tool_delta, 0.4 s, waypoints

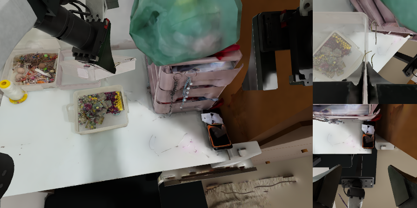R 220 245 189, -7 87 49, 99 -2 16, 87. L -84 375 302, 59 77 24, 77 -45 -46, 3. Camera 564, 7 88 47, 100 -8 0

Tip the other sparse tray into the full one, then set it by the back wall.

R500500500 L515468517494514549497
